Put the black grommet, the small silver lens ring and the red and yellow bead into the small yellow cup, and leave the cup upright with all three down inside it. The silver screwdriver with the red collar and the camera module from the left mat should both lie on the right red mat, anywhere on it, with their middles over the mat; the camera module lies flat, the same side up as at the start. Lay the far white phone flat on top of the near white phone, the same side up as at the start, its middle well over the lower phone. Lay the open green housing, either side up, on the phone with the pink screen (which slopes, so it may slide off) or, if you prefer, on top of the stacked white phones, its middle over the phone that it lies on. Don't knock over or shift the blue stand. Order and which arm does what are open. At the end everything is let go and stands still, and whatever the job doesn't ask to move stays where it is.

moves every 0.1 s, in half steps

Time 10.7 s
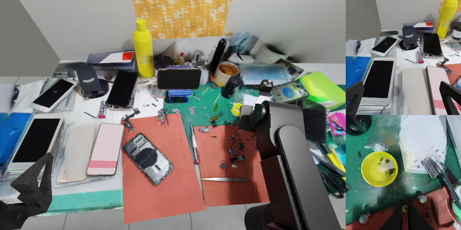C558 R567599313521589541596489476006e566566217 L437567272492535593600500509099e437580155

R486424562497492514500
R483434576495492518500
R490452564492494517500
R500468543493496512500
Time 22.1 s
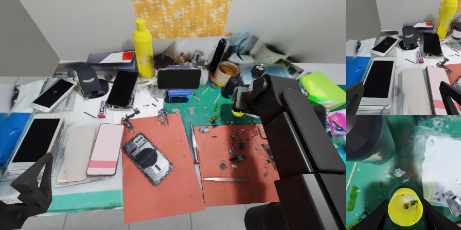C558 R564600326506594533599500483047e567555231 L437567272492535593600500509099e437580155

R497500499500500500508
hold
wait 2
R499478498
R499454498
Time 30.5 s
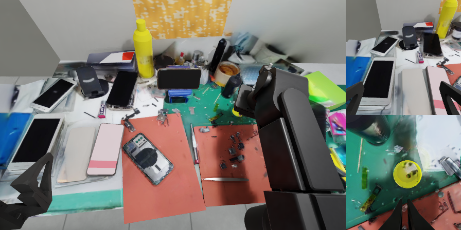C558 R560592318507596527594502467006e562559227 L437567272492535593600500509099e437580155

R527476526507490493500
R530476523506492494500
R528476527508490494500
R530476528507490493500
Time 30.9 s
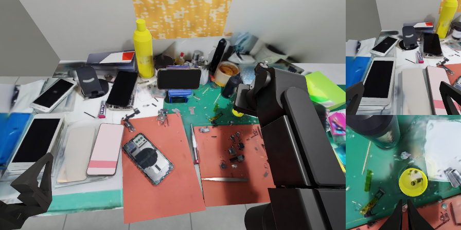C558 R560593320505595530597502476006e564558228 L437567272492535593600500509099e437580155

R529474529507490493500
R529474529508490494500
R529472526507492496500
R532472520506498494500
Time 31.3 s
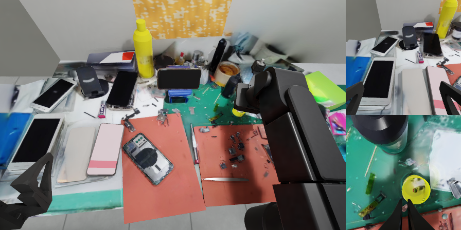C558 R560594323503595531599502484006e566557229 L437567272492535593600500509099e437580155

R531472518506502494500
R525472517506502494500
R526472514506502494500
R527470516507502496500
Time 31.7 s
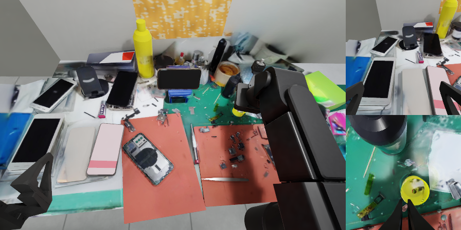C558 R560594323504595531599502484006e566556230 L437567272492535593600500509099e437580155

R527470516507502496500
R523472513505502497500
R510482508
R502494503
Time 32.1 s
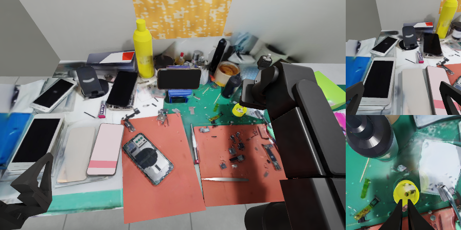C558 R563591324505594533599500483006e568555231 L437567272492535593600500509099e437580155

hold
hold
R502508503
R503520505
R504528502
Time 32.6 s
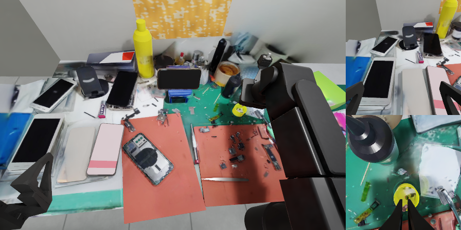C558 R563591326506593535599500483006e568555231 L437567272492535593600500509099e437580155

R503532498
R504526495
R502518496
R503510498
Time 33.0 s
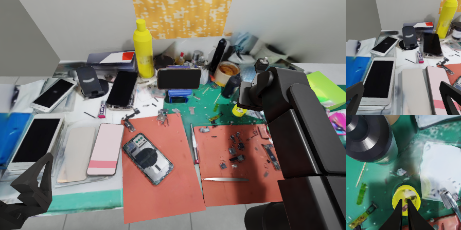C558 R563594326506594534599500484006e568555231 L437567272492535593600500509099e437580155

R503510498
R503508498498502501514
R503508498498502501512
R502506499498500501508
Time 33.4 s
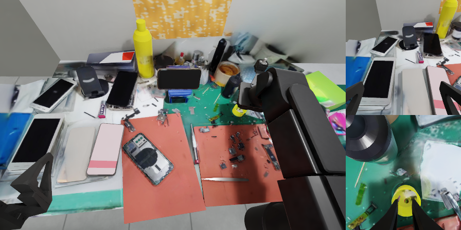C558 R564595326506594534599500484018e568555231 L437567272492535593600500509099e437580155

R502504499
hold
hold
R499474498
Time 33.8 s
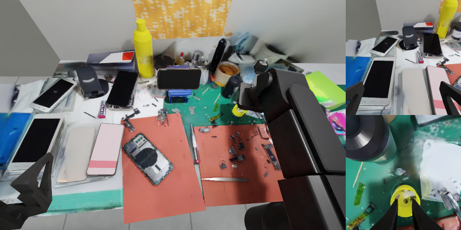C558 R564595326506594533599500484018e568555231 L437567272492535593600500509099e437580155

R499448498
R504436495503490498500
R508438490505480497500
R512460485504472495512
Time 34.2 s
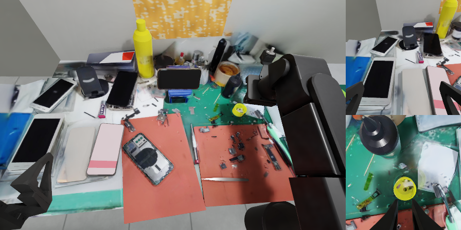C558 R564585324502595532600500494020e571554231 L437567272492535593600500509099e437580155

R510486479500466493512
R509508470496462493507
R509510470496462493500
R513506470497464492500
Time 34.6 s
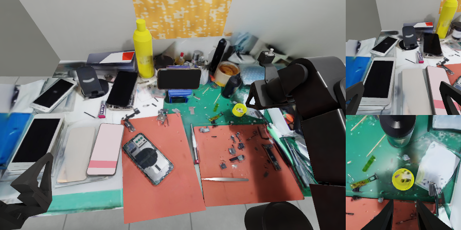C558 R565585319496596529598497521029e578555228 L437567272492535593600500509099e437580155

R511506469497464492500
R510508467497464492500
R508510468496464493500
R508510468496464493500e549488487
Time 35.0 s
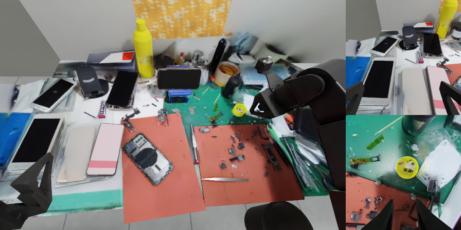C558 R567585315493596526590495543029e584554226 L437567272492535593600500509099e437580155

R508510468496462493500e552484487
R518512466497462488500
R510512467496464493500
R504516466494462494500
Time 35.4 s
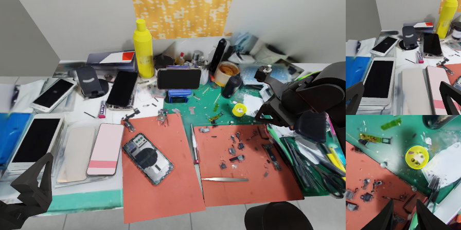C558 R568585309488597521572493569029e594550225 L437567272492535593600500509099e437580155

R507516467494462492500e545472496
R512514468494464492500e552462499
R523516466494462487500
R512506475494464492500
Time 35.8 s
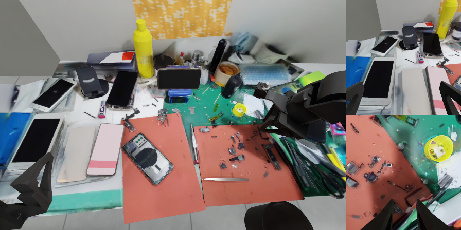C558 R570587303488598515553493585029e601545224 L437567272492535593600500509099e437580155

R503506476494464494500
R505508475494464494500e532452512
R514508474496464493500e539444512
R528508470495462484500
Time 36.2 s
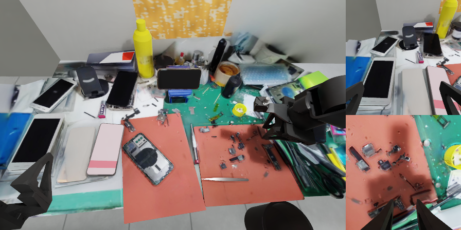C558 R571588297488599509524495597029e607537227 L437567272492535593600500509099e437580155

R515510471494464492500
R500512474494462494500
R508510476493464493500e511460517
R510510479496466493500e511458517
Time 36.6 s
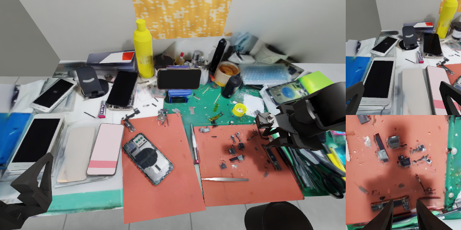C558 R571589292488599502497498600029e608532229 L437567272492535593600500509099e437580155

R523508477496462486500
R512518468496472493500
R501524468499480498500
R495536463500488500500e516510480
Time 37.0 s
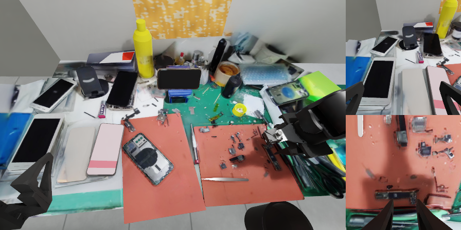C558 R575592288491600498482500598029e610530229 L437567272492535593600500509099e437580155

R500544457499492498500
R507536464499494496500
R498528472e515494490
R493512486e512486499
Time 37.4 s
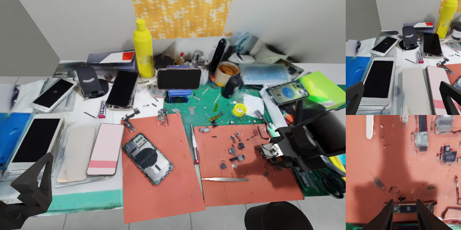C558 R576599282492600497481501598029e613531225 L437567272492535593600500509099e437580155

R506504491499494496500
R494496502
R492496503
R494498502
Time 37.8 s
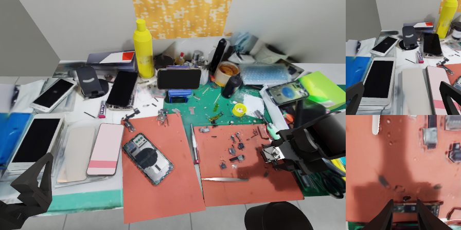C558 R576599281492600497480502598029e614529225 L437567272492535593600500509099e437580155

R493498500
R493498500
R493498500
R494500499
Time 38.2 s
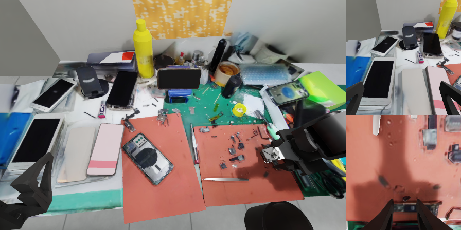C558 R576598281492600497479501598029e614529225 L437567272492535593600500509099e437580155

hold
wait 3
R500508500
R500514500
R500518500
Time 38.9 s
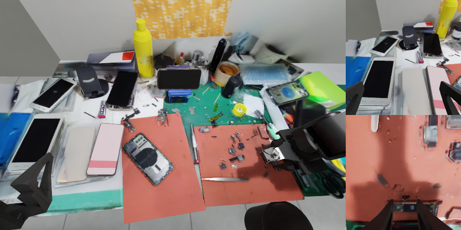C558 R577599282493600498479500598029e614529226 L437567272492535593600500509099e437580155

R500520500e502476513
R496520498e501472516
R509516492497498495500
R519510500
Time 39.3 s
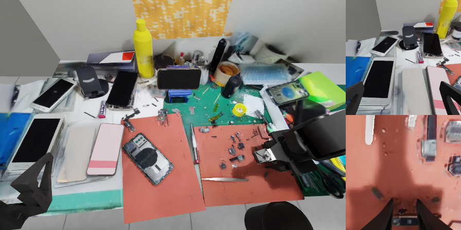C558 R573602282491600498478500597029e613527228 L437567272492535593600500509099e437580155

R516510499
R516510499e504482507
R515510497e504482507
R515510497499504496500
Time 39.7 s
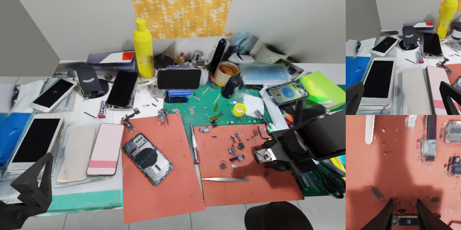C558 R573602282491600498477500597030e613524229 L437567272492535593600500509099e437580155

R513506498
R515508497
R515508497
R515508497
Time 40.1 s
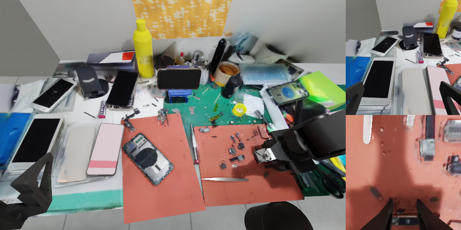C558 R573602283491600499477499597030e613524229 L437567272492535593600500509099e437580155

R514506496
R512506497
R515506497
R514506496
R512506497
R512506497
R512506497
R517496496
R521486496
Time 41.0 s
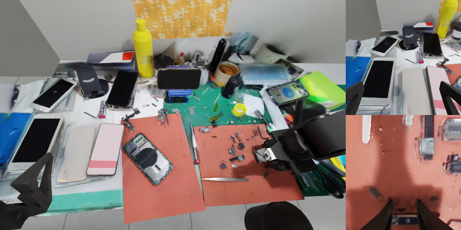C558 R575602283492600499478499598030e614524229 L437567272492535593600500509099e437580155

R524492496
R512502497e504480507
R499510498e496482512
R502510499
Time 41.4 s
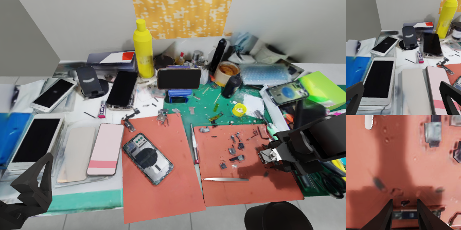C558 R577602282492600498479500598030e615521229 L437567272492535593600500509099e437580155

R500506500
R500506500
R500506500
R500506500
